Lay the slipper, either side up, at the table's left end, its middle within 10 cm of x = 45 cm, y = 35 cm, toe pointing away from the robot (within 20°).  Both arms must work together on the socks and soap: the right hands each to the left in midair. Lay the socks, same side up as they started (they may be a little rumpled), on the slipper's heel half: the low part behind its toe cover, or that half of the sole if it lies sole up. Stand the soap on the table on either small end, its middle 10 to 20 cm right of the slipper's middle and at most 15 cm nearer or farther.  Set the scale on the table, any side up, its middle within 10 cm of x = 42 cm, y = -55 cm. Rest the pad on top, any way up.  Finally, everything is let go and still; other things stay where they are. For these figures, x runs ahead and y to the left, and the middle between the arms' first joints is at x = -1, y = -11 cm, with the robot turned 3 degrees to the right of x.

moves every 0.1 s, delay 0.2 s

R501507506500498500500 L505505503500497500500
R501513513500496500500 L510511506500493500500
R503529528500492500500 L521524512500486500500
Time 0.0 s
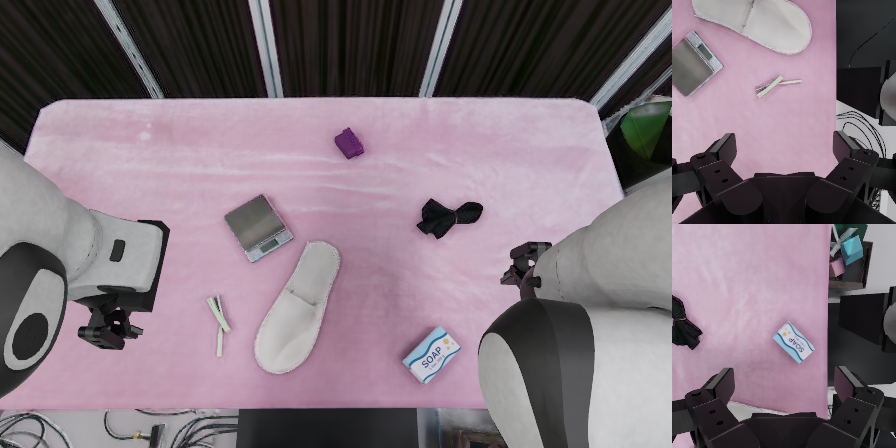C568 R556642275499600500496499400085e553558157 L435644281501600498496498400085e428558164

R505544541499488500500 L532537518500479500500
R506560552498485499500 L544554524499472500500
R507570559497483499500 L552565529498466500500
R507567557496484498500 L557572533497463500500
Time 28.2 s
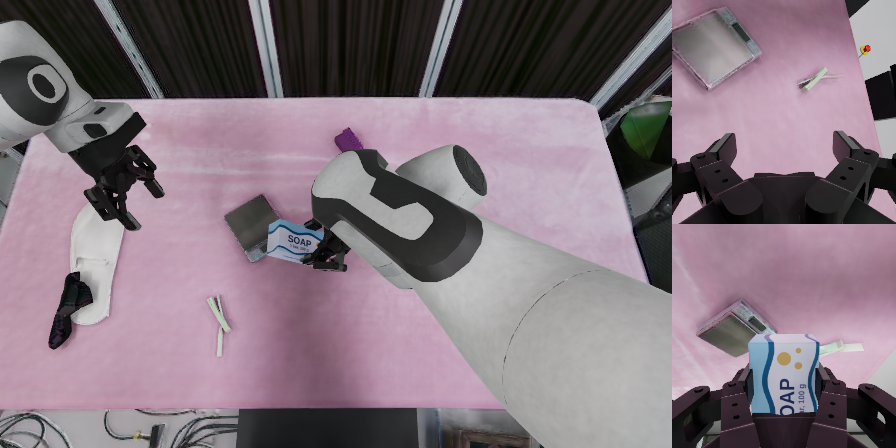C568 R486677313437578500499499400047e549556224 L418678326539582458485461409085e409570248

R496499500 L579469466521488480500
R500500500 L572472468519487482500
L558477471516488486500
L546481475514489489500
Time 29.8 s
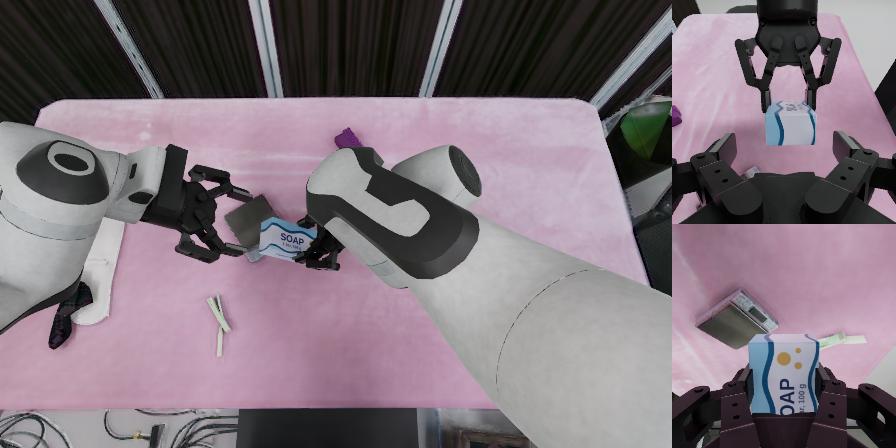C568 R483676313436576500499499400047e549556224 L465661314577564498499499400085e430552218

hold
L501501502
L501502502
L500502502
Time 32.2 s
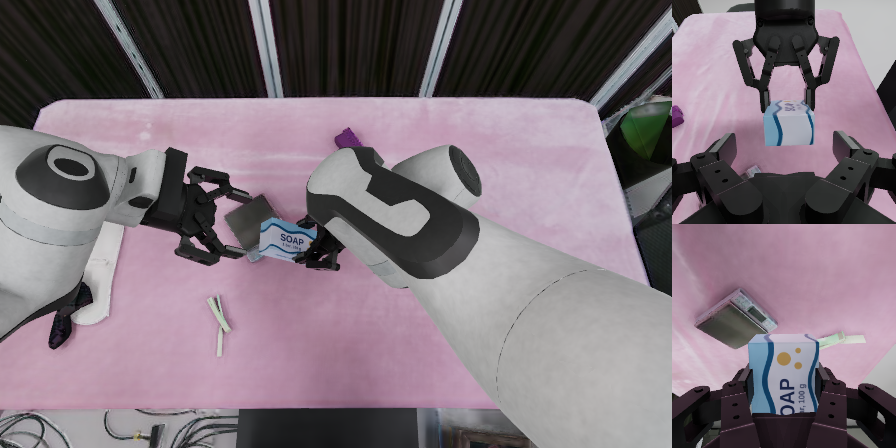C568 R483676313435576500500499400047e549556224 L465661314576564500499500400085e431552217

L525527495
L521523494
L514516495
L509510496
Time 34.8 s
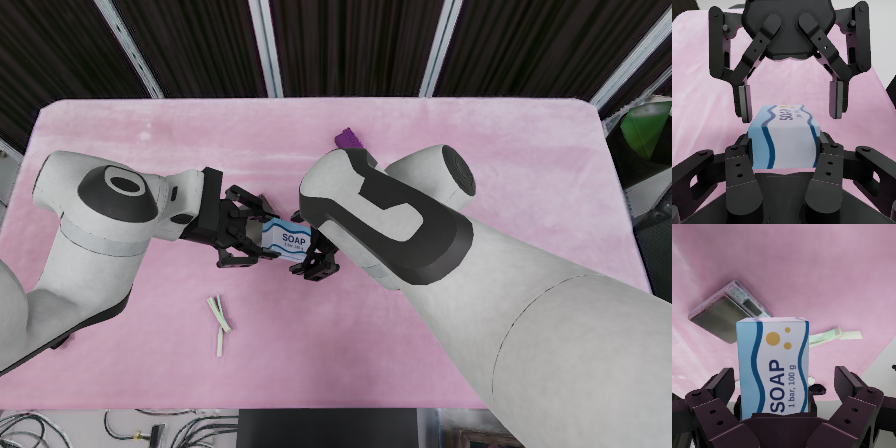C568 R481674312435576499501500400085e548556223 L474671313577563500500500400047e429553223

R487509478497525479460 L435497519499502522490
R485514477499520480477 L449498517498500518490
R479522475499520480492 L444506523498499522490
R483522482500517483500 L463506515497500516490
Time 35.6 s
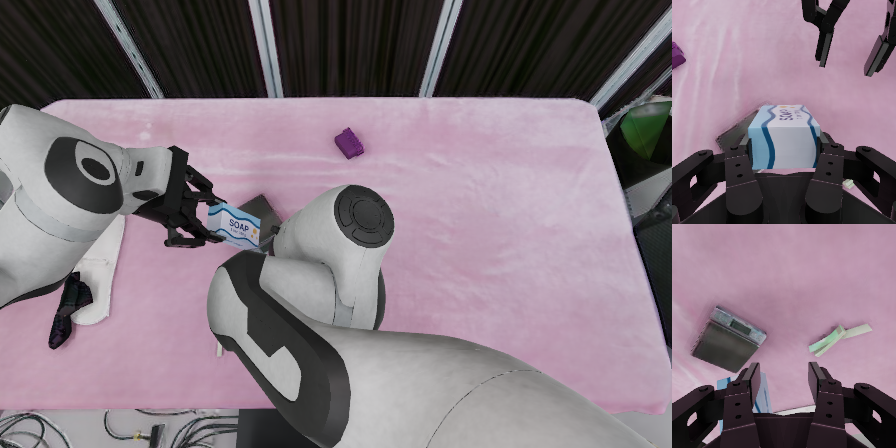C568 R471676302460591512466497406042e542554214 L448673321553585501498503400048e427553222

R482526497498514492500 L473511516497498509490
R474528496496515492500 L462515522497499515490
R475526500496515492500 L467512518497499513490
R463532494492521487500 L450516527497498521490
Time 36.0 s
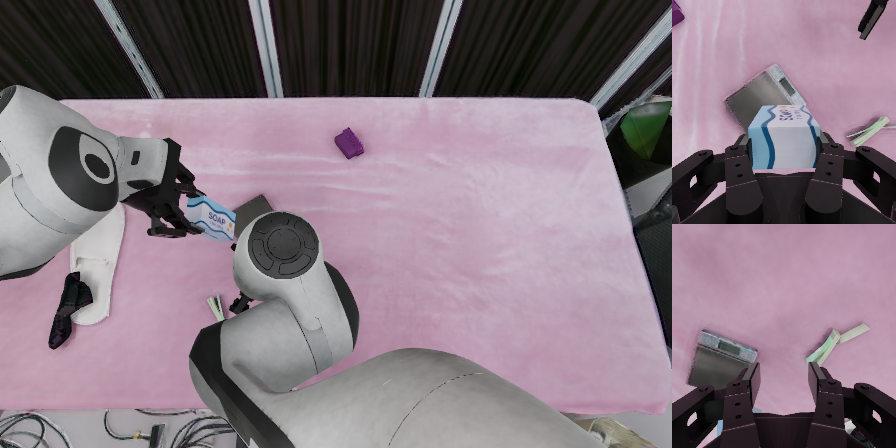C568 R464681296475596513450499414042e539555216 L438676326539592502498502400048e425554225

R468529496492517489500 L462513522498498515490
R461538494491518489500 L454519527498498518490
R458547493490519488500 L448525529498498520490
R463555495491516489500 L448532529498498519490
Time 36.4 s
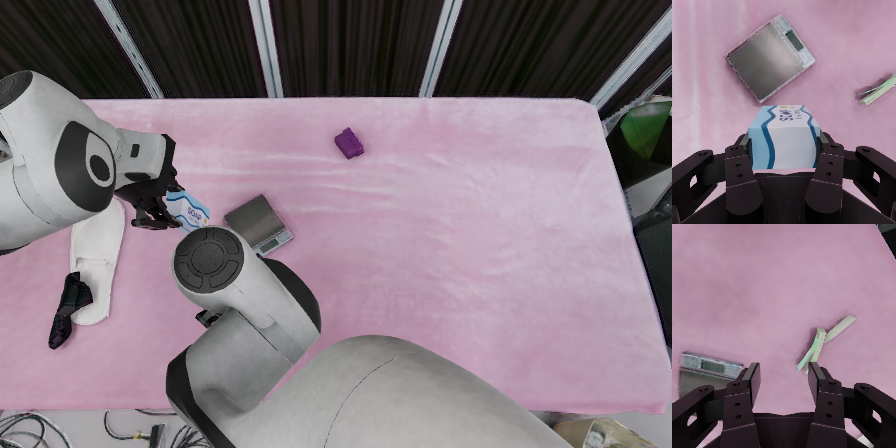C568 R455685291488599510434499425042e533558221 L426679330522597501498502400048e422556230

R465559498493512492500 L453536528498498515490
R475553504496507495500 L465533523498498510490
R485545508498504496500e466529519 L474528519499498507490
R493530512500502496500e476520511 L483517514499498505490
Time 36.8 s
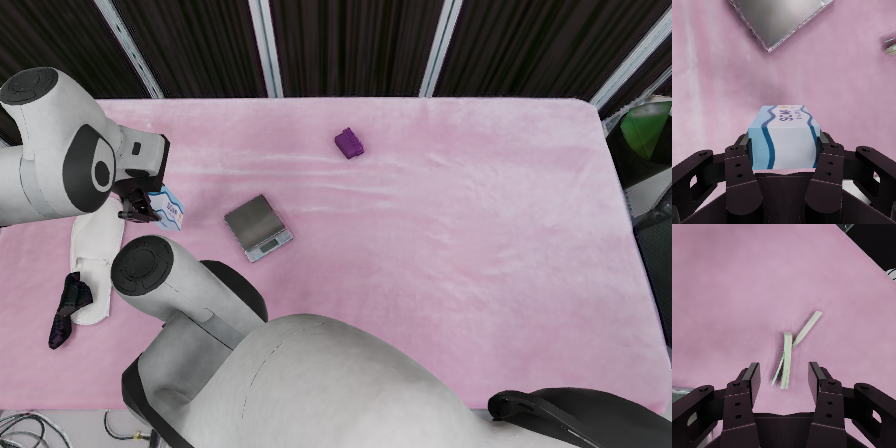C568 R444696285497600501422498437042e524565228 L413687336505600501497501400048e419559237

R497518512 L488508510499498504490
R497510509 L491501508499498504490
R499508507 L491499507499498503490
R500509507 L491499506499498503490
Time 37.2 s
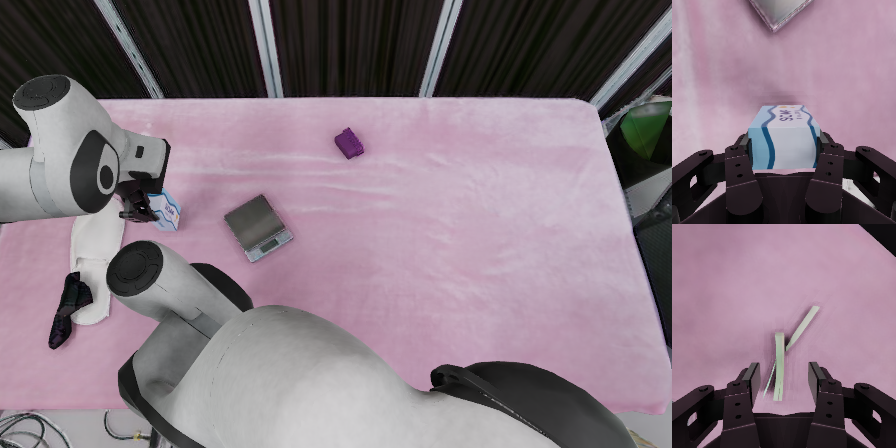C568 R441703285500600500421500439042e518570231 L410693339503600500497500400048e416563242

R501510506 L490500504499498503490
R500510505 L492501503499498503490
R499509503 L494502501
R498506502 L497502500
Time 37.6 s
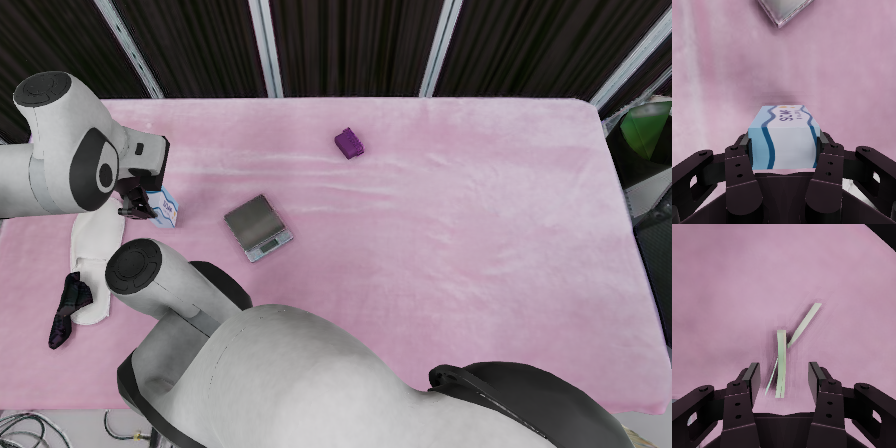C568 R442704287500600500420500439042e517570232 L408692340501600501499501400048e416563242

R498503501
hold
R500498501
R501497500
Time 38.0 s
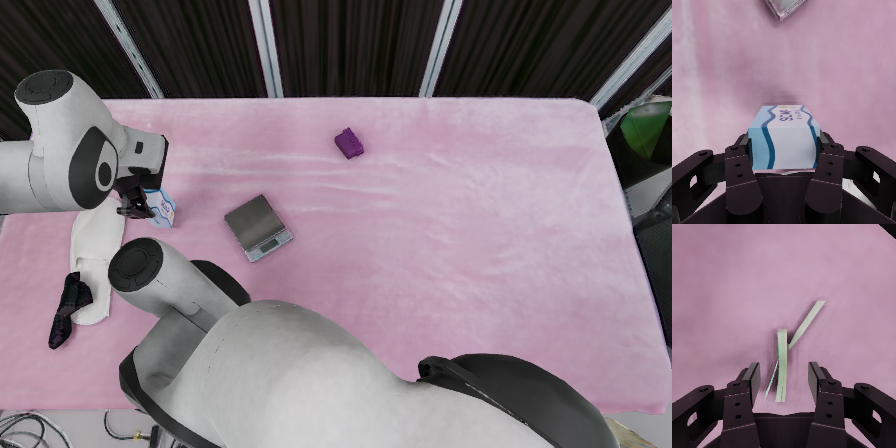C568 R441706287501600500420500439042e516572233 L407693340500600500499500400048e415564243

R501498500
R502498500
R502498500
R502498500
R502498500
R502498500
R502498499
R501505502500501501500 L501504500
R500512505 L501510500
R499517505500502501500 L501514500
R498522504e486512503 L501519500
R496522503e484512501 L501519501
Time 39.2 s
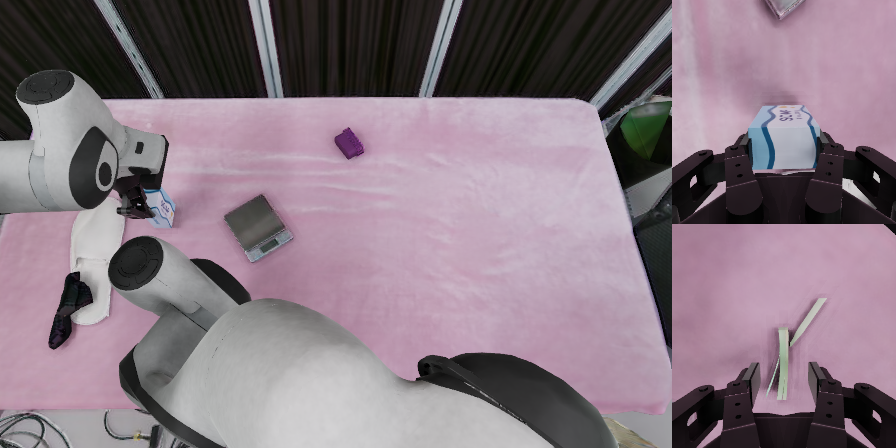C568 R442706288501600500420501440042e515572233 L407694340499600499499499400048e415564244

R494520502 L501517502
R493514500 L500512503
R492510501 L500508503
R493507502499499502460 L500505503502500500537
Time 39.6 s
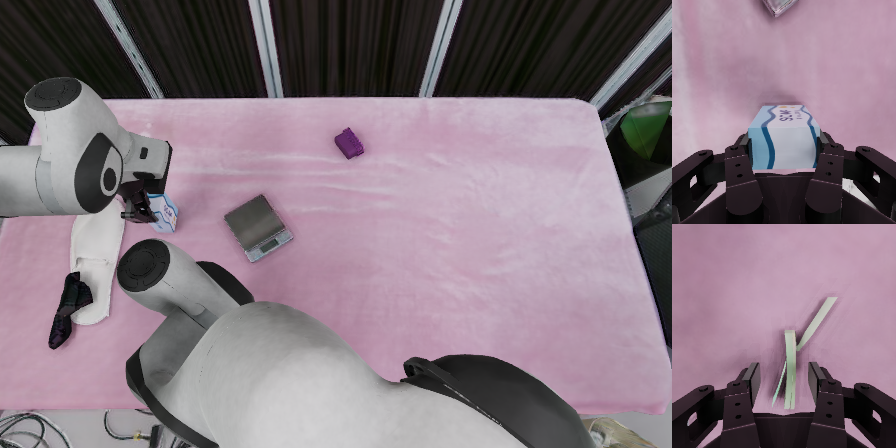C568 R443710288502600500419502441042e513573233 L407697339500600498499498400048e414565245

R493507503499500502460 L500505503502500500537
R493507502499500502460 L500505503502500500537
R494507502500499502476e492505499 L500505503502500500528
R495506501500499501491e492505497 L500493502501500500516
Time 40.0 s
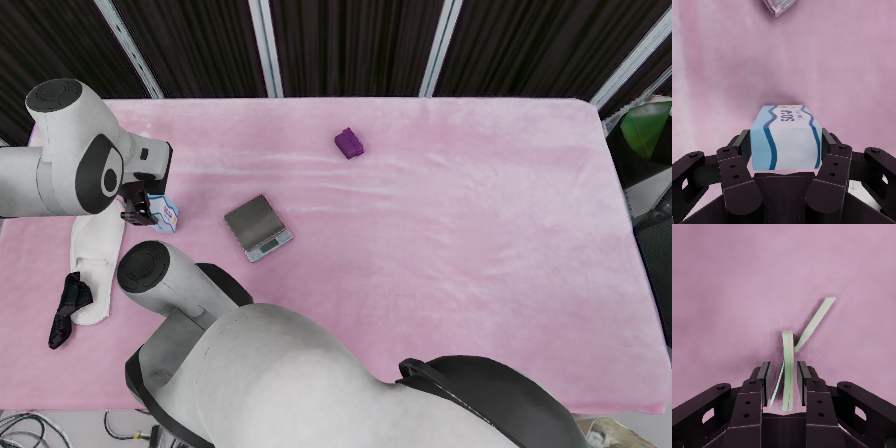C568 R442711288501600500419501442016e513574232 L407697340500600499499499400063e414565245

R497506501500499501491 L501482500500500500505
R498496501500500500491 L501473500
R498486500 L502466499
R512469500 L498469490499495499500
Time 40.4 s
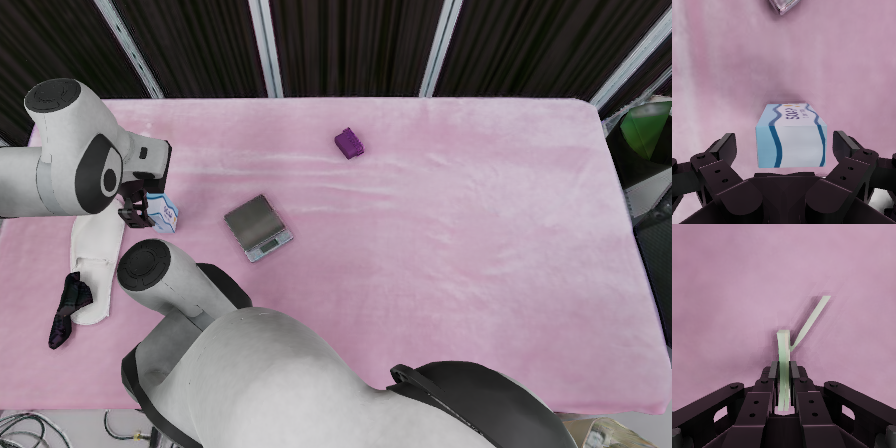C568 R441711289500600500419500441009e511574232 L407697341500600500499500400085e414565245

R527453499 L495476483499491499500
R559453497499499499491e541459471 L485485468499480498500
R587457493e553452466 L475491454499471498500
R609466488498498499491 L463494439499461498500
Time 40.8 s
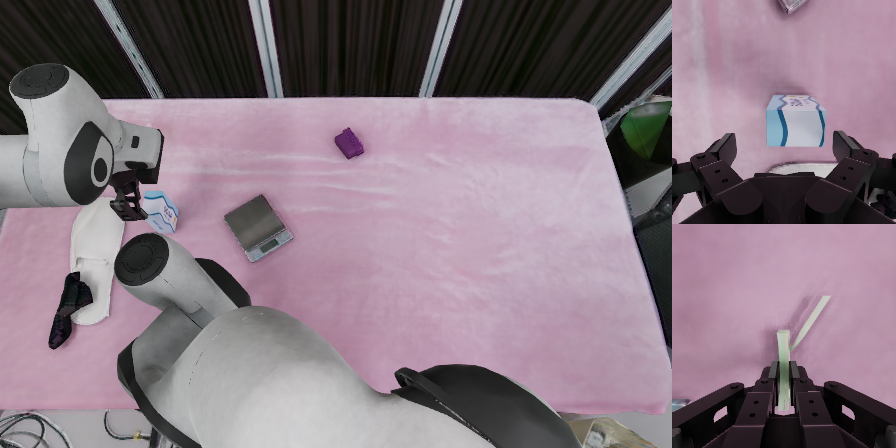C568 R442705292499600501420500441009e515571230 L405690341498600501507501400085e415563241

R617475482498497499491 L456493431500454498500
R616480480499497500491 L454491427501451498500
R613482480500497501491 L454490425502449499500
R609483480500497501491 L456490426502448499500
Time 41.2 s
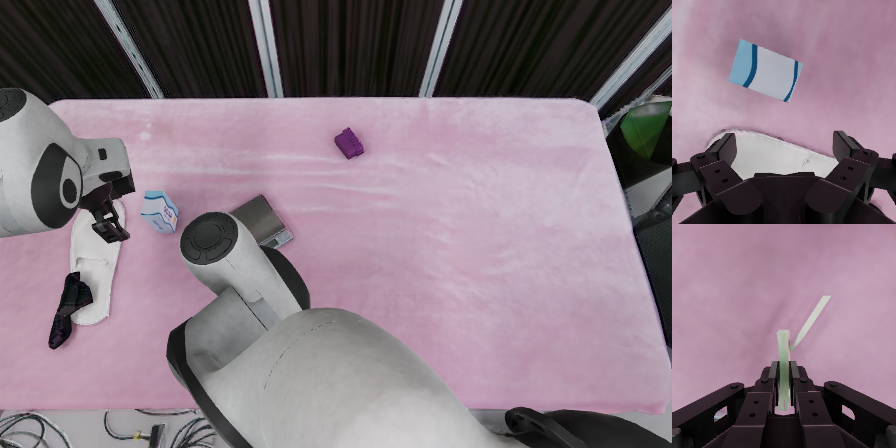C568 R468700293501600500421501438009e525563225 L393691328499600498542499409085e416560236

R607483480500497501491 L458490427502448499500
R605483480500497501491 L461496430502451499500
R603483480500497501491 L463502434502454499500
R602484480501496501491 L472514445503464499500
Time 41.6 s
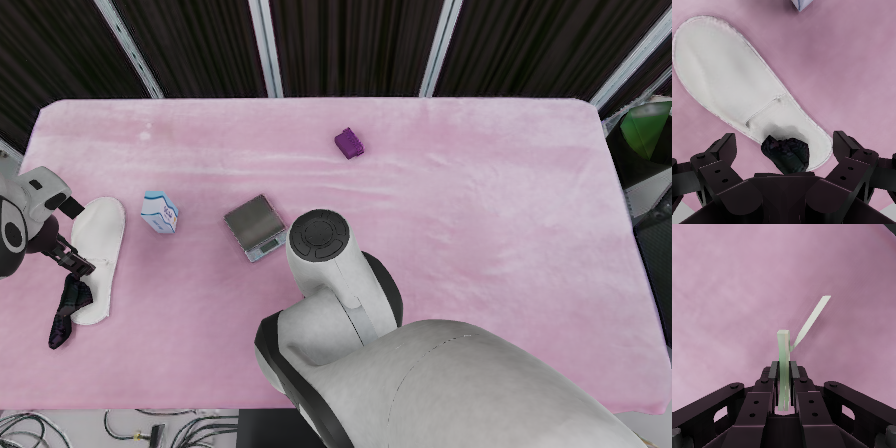C568 R500698293501600499423501436009e538556219 L376691308498600498582500443085e416555226

R601485480501496501491 L479524455503473498500
R600485480501495501491 L490525469502482498500
R599486480501495501491 L496523480501488498500
R596487481501495500491 L500516491501493498500
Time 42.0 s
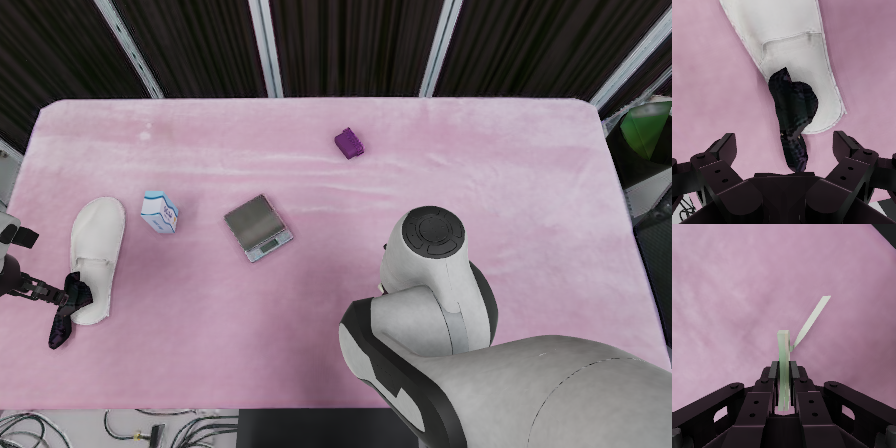C568 R535695293500600499425500433009e551552212 L364696290498600499597501478085e414554222

R594488481501495500491 L502510498501496498500
R592489481500495500491 L503505500501497498500
R590489481500495501491 L502502500501498498500
R589489482499495501491 L502501500
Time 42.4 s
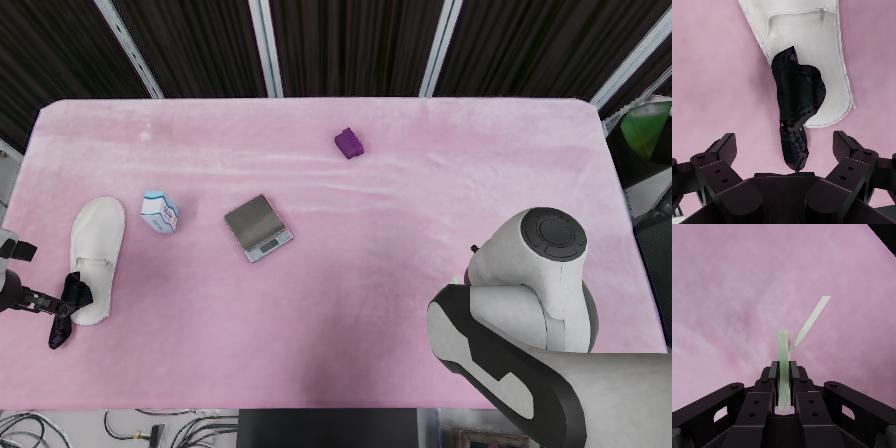C568 R563693292501600500428501431009e559551207 L363699288499600498598501482085e412555223

R589489485499495500491 L502501500
R588489488498496500491 L502501500
R588492489497496501491
R586496491496496501491
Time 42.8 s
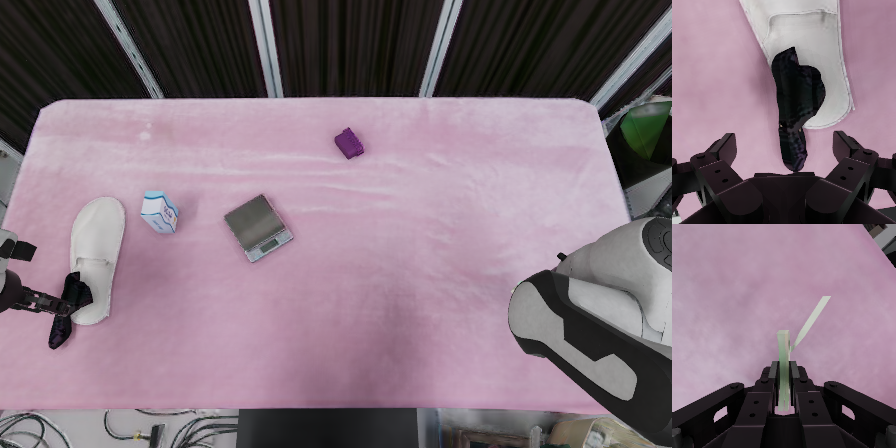C568 R596690290501600503431503428009e564551206 L363700288500600499599500484085e412555223

R586500493495496501491
R575503494494497500491
R564505494494497500491
R544507495494498501491
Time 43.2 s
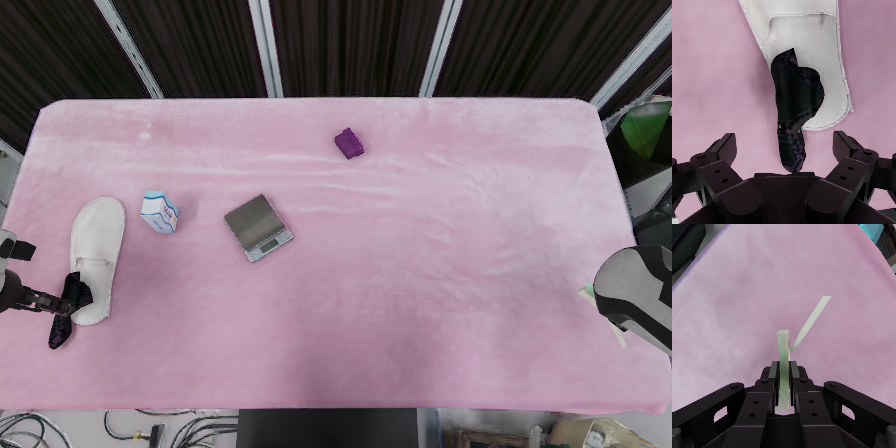C568 R621686288501600505434504425009e566553210 L364700288500600499599500484085e412555223

R528507494495499502491
R511506494496500503491e507505511
R500505494497500504491e506502502
R493504493497500505491
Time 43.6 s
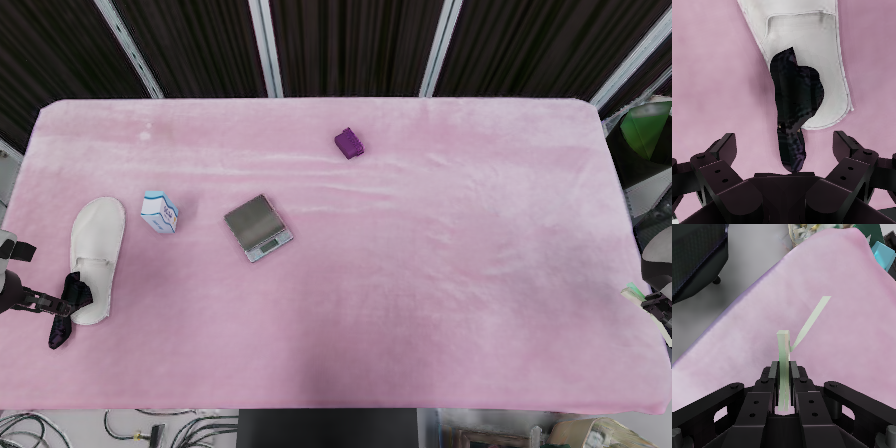C568 R638687289504600502436504424009e567556221 L364700288501600499599499484085e412555223

R491502492498500505491
R491502492498500504491
R491501492498500504491
R493501493498500503491
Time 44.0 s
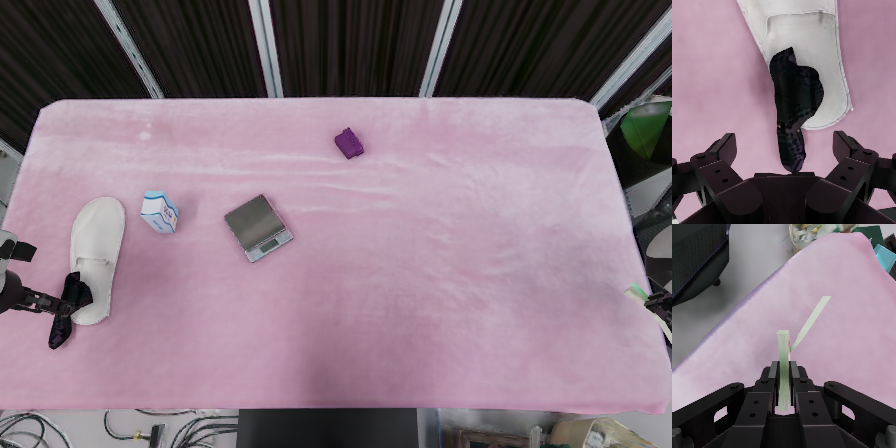C568 R639687289503600502436503424009e568556222 L364700288501600499599499484085e412555223

R495499495
R497498497
R498497499
R498496499
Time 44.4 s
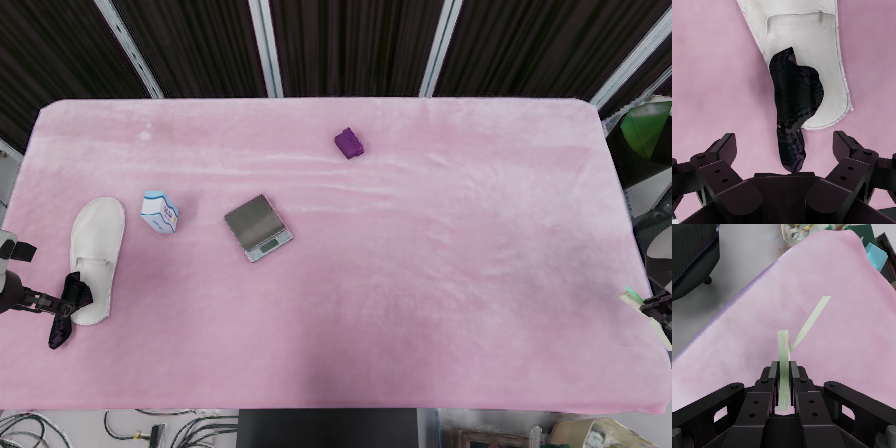C568 R638688287500600500435500424009e568557222 L364700288501600499599499484085e412555223

R499496500
R499497499
R499498499
hold
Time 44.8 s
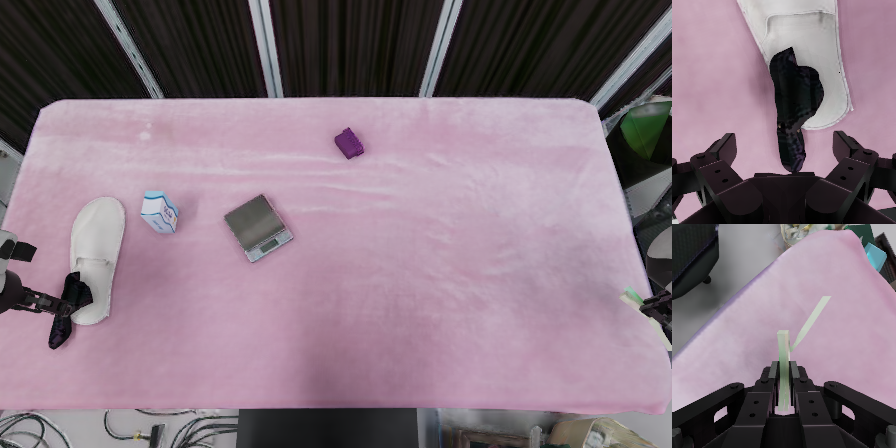C568 R637688287500600500436500423009e568556222 L364700288501600499599499484085e412555223

hold
R499501498
R499501498
R499501499
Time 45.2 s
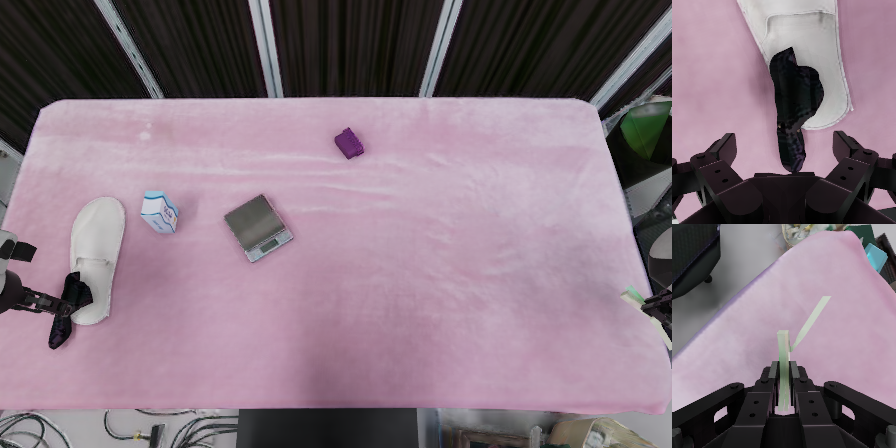C568 R637687287500600500436500423009e568556221 L364700288501600499599499484085e412555223

R499501499
R499501499
hold
hold
hold
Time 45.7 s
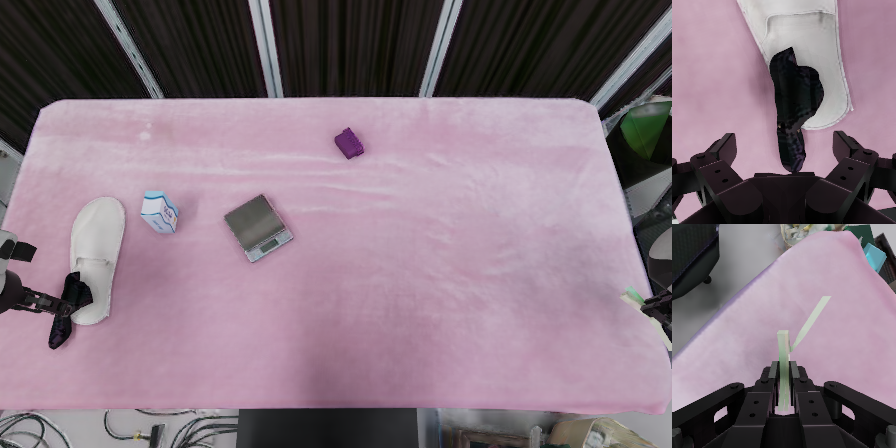C568 R637688287500600499436499424009e568556221 L364700288501600499599499484085e412555223

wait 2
L501506495501497500468
L503513489501495501468
L503521486500494501469
L503528484499493500483
L501529489499494500500
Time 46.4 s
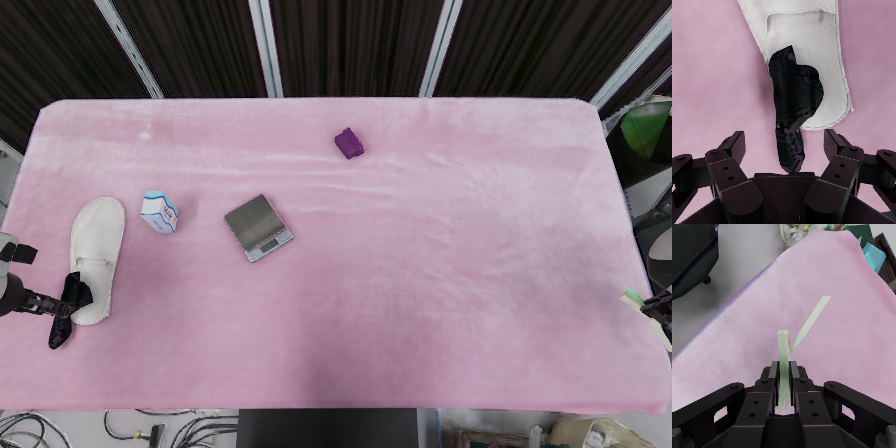C568 R637688287500600499436499424009e568556221 L364702286500600501599500486056e411556224

L499528495499496500500
L498522499499497500500
L497517501
L497510502
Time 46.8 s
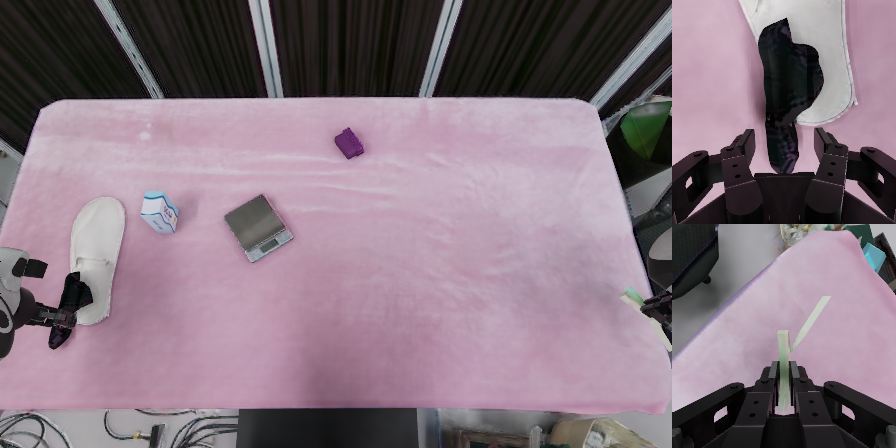C568 R637688287500600499436499424009e568556221 L366709283500600500599500488053e409557226

L496506503
L495503504500497500460
L495503504500498500460
L496503503500498500460
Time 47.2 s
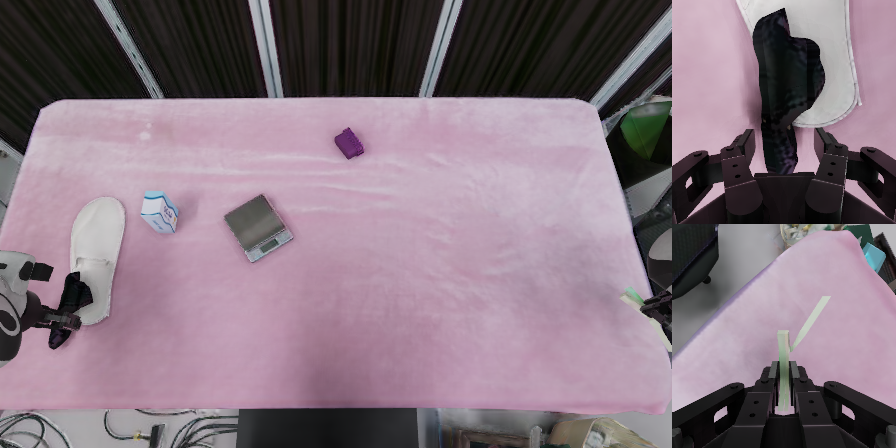C568 R637688287500600499436499424009e568556221 L366711283500600500599500489053e408558228

L496503503499498500462
L497503503499498500476
L498504503499499500483
L501506500498500499485
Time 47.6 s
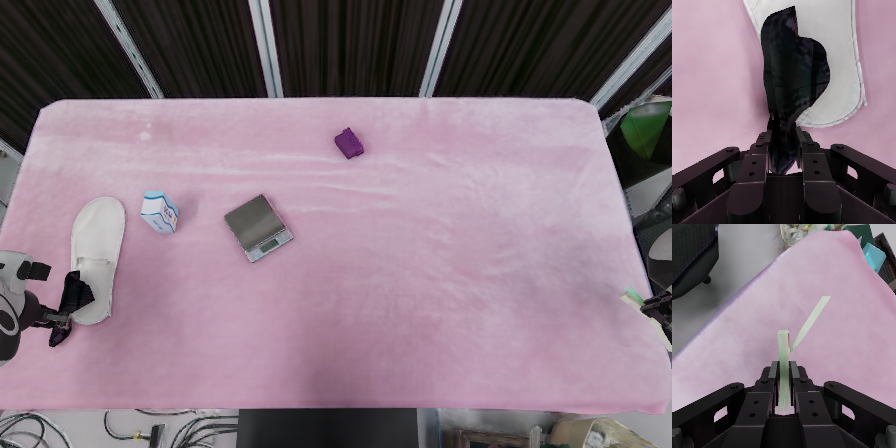C568 R637688287500600500436500424009e568556221 L365710283500600501600500490016e408558228

L502506499498500499485
L502506499498500499485
L502506499
L502506499
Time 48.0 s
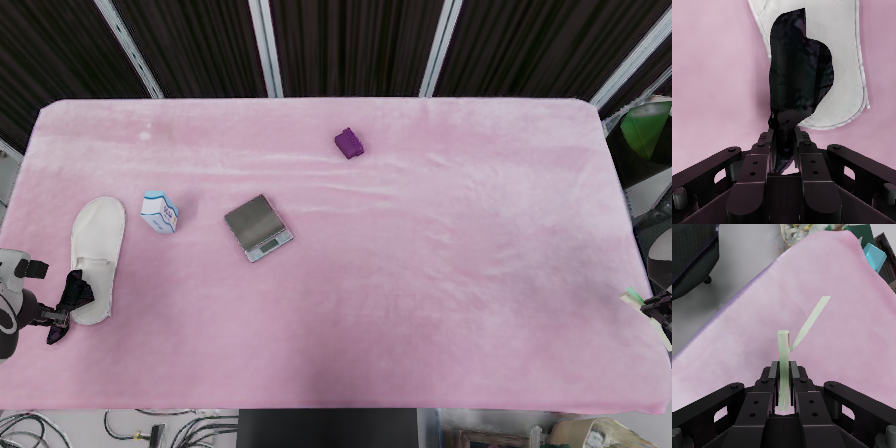C568 R637688287500600500436500424009e568556221 L364710284499600501600501491015e408558228

L502506499
L502506499
L502498501
L502491502
L508486508498498499490
L513482514499496500490
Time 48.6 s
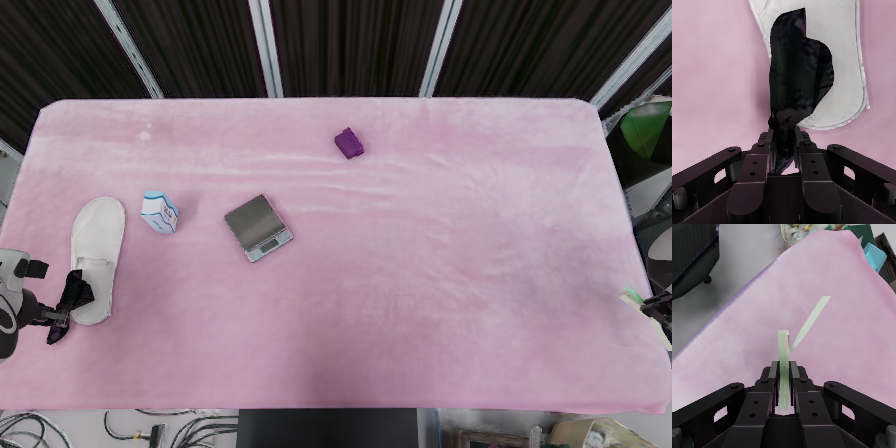C568 R637688287500600500436500423009e568556221 L364710284500600501600500491015e408558228

L519484521500494500490
L524486524500493501490
L522489520500494501490
L518490516500495501490
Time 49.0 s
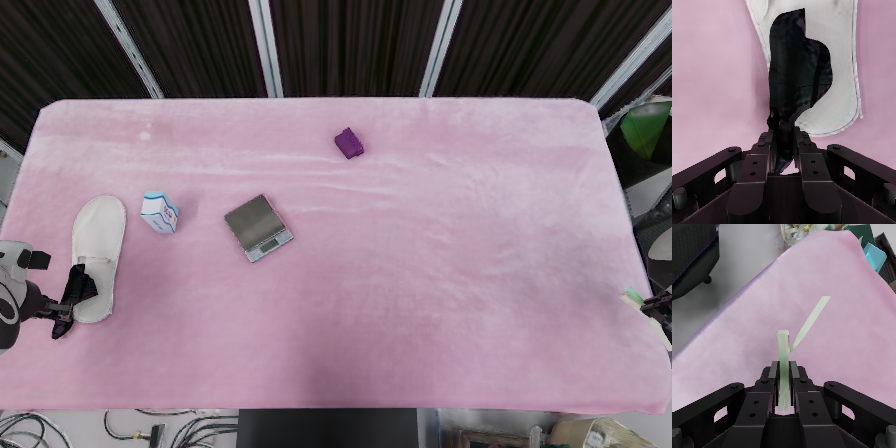C568 R637688287500600500436500424009e568556221 L368709288501600500600499498015e409558229

L511491510
L505492506
L502492504
L500492503
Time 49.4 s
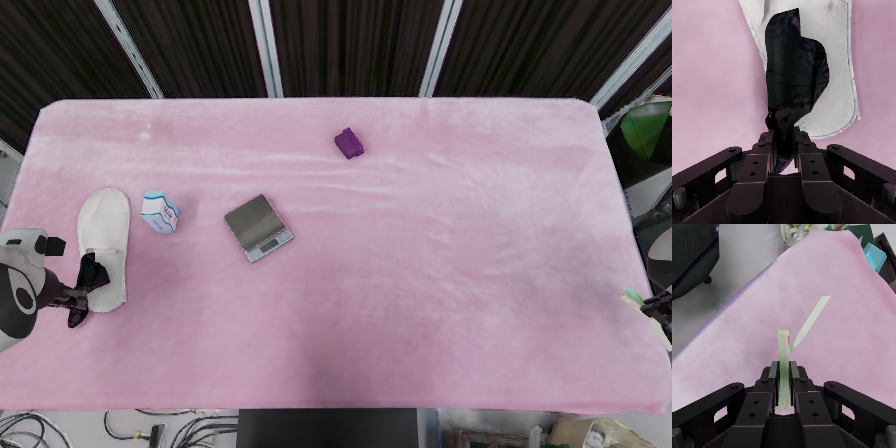C568 R637688287500600500436500424009e568556221 L373708292501600500600499502014e411558230

L500492503
L500492503
L500492503
L500492503
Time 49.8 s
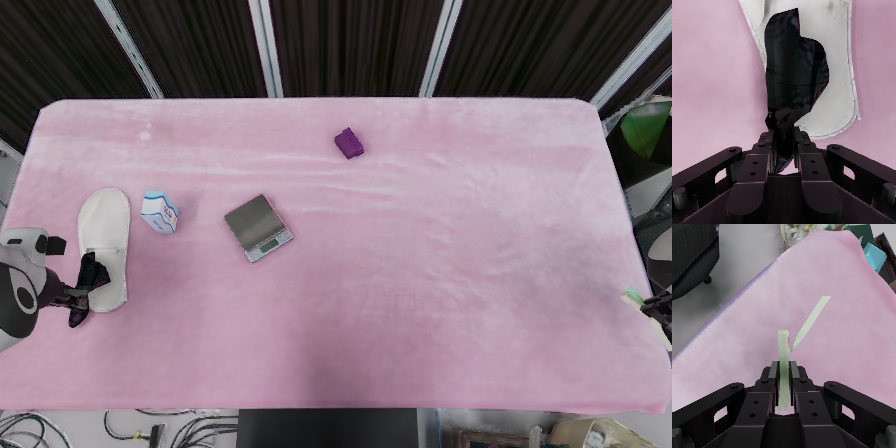C568 R637688287500600500436500424009e568556221 L373708292501600500600499503014e411558230

L501493501
L501494500
L501495498
L500495497
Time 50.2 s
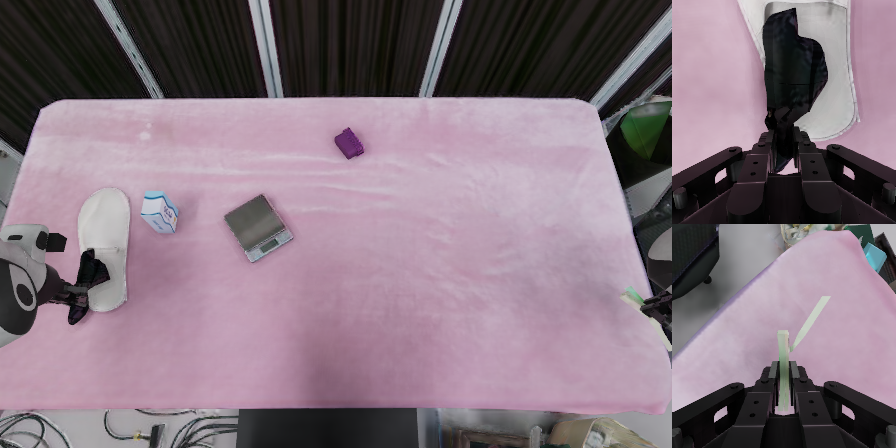C568 R637688287500600500436500424009e568556221 L373708293500600500600500502014e411558230

L500496497
L501497497
L501499497
L501500496
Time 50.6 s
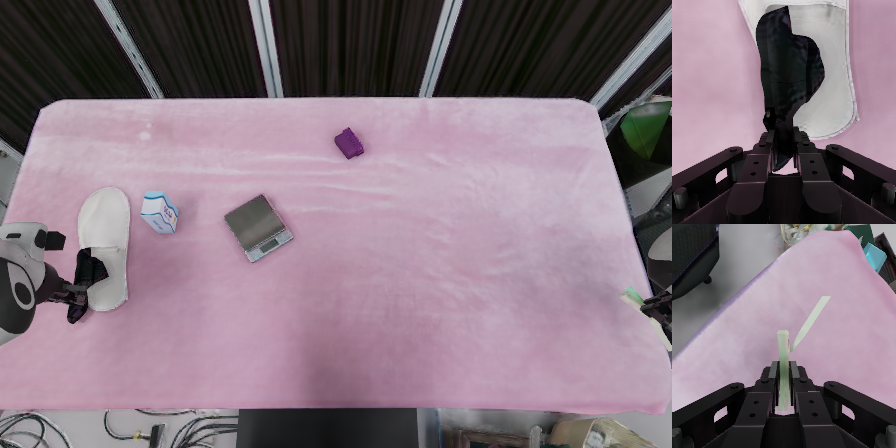C568 R637688287500600500436500424009e568556221 L373706294500600500600500502013e411557229

L501501496
L500501497
hold
hold
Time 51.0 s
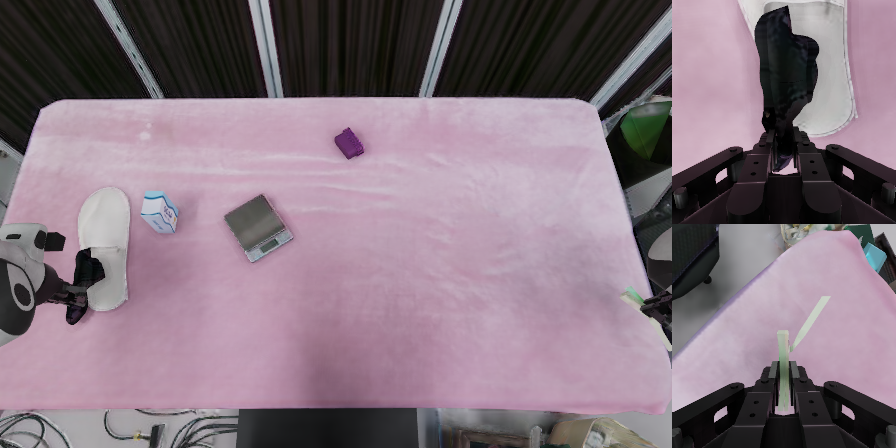C568 R637688287500600500436500424009e568556221 L373706293500600499600500502013e412557229

hold
hold
hold
hold
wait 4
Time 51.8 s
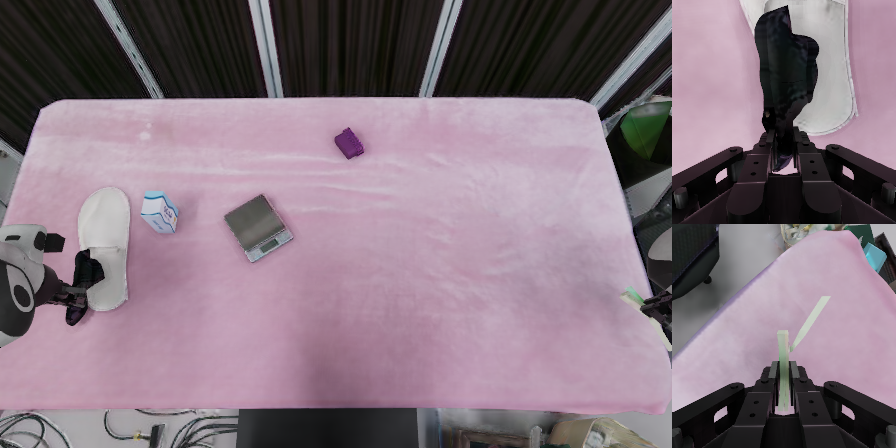C568 R637688287500600500436500424008e568556221 L373706293500600500600500502013e412557228

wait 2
L500492500
L500483500
L506477504
L512474506
L517480508
L520488508
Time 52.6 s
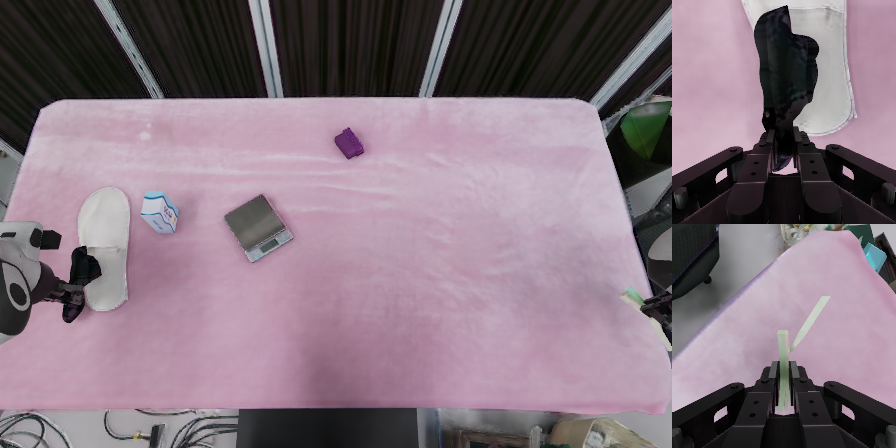C568 R637688287500600500436500424008e568556221 L373703294499600501600501502013e413556227

L518496506
L515500503
L510501501498498498490
L506501500
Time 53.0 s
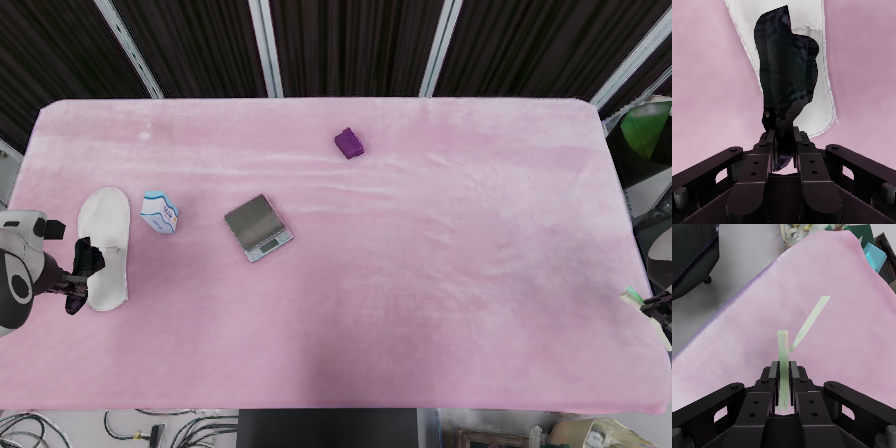C568 R637688287500600500436500424008e568556221 L377699296499600501600501501013e416555224

L504500500
L504500500
L504500500
L504500500
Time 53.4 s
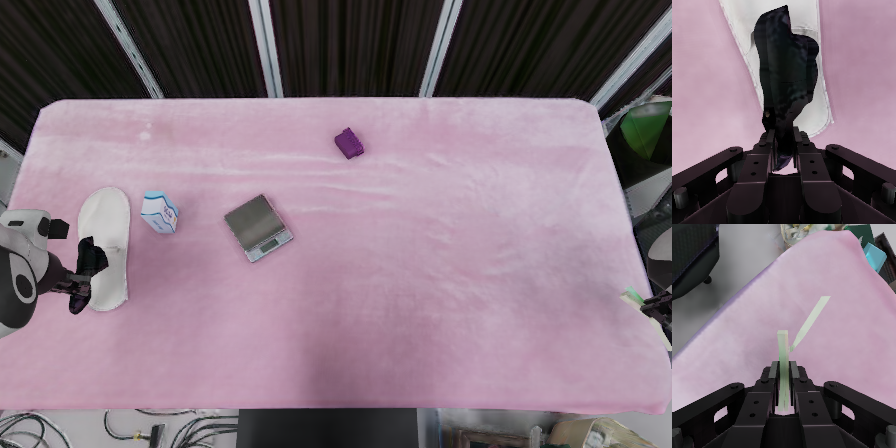C568 R637688287500600500436500424008e568556221 L378699297499600501600501502013e416555224

L503500501
L502499502
L500499503
L499499503
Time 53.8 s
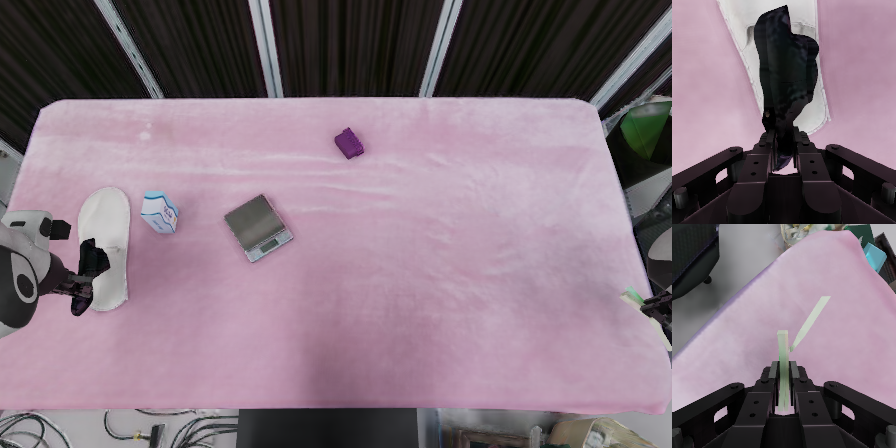C568 R637688287500600500436500424008e568556221 L379700296500600500600500502013e416555224

L498499502
hold
hold
hold
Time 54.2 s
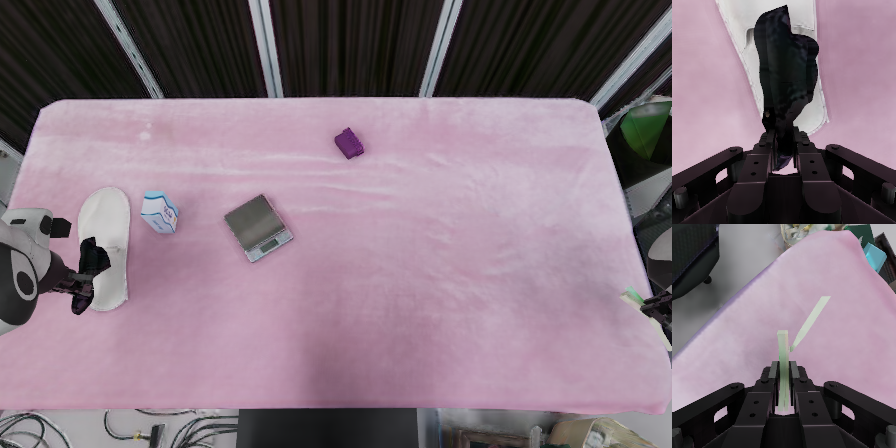C568 R637688287500600500436500424008e568556221 L379699297500600500600500503013e416555224

hold
hold
hold
hold
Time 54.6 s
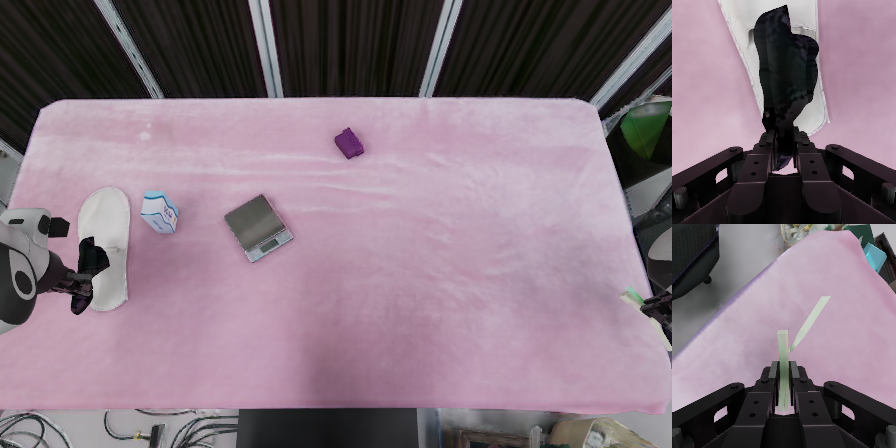C568 R637688287500600500436500424008e568556221 L379699297500600500600500504013e416555225

L500508500
L500515500
L500522500
L500528500
L499527502
L499524502
L498517503
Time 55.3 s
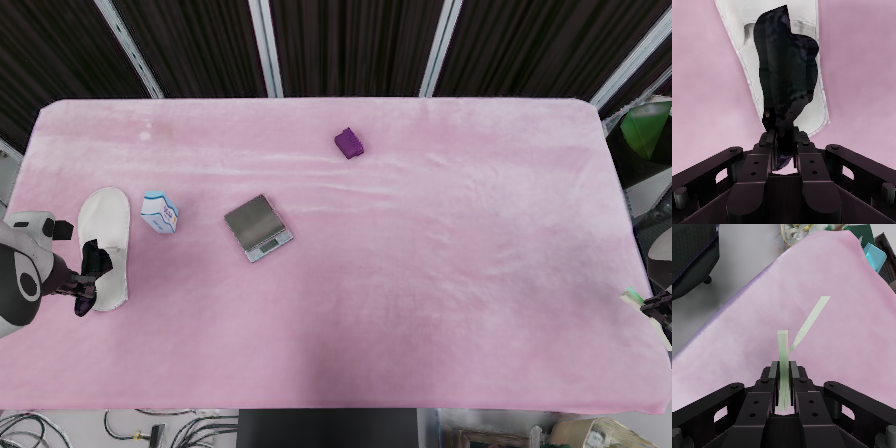C568 R637688287500600500436500424008e568556221 L379702296501600499600499504013e415556226

L497510504
L497506504501501502534
L497505504501501502534
L497505504501501501534
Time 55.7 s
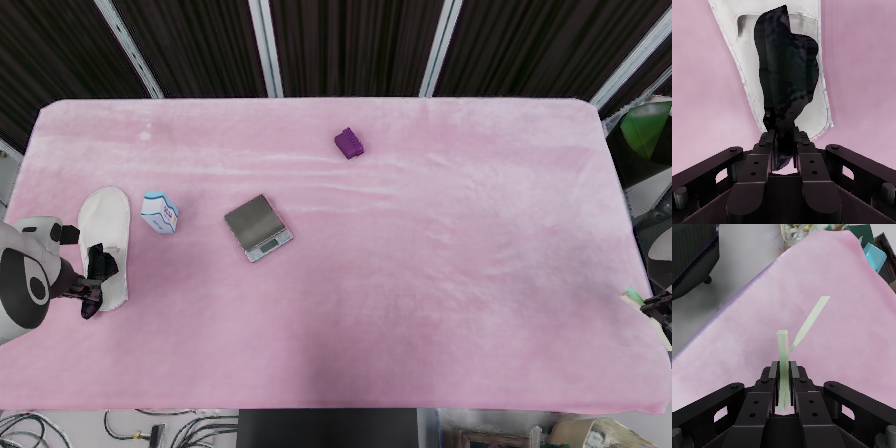C568 R637688287500600500436500424008e568556221 L379706296501600499600499504013e413557229

L497505503501501501525
L497498503501501501513
L498490502
L498477501
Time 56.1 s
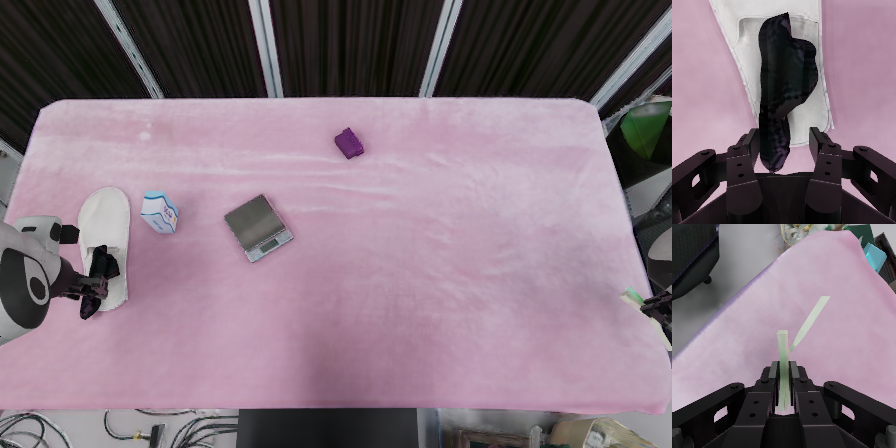C568 R637688287500600500436500424008e568556221 L379706296501600500600499504046e413557229

L499466500
L500463497
L502463495
L503471493
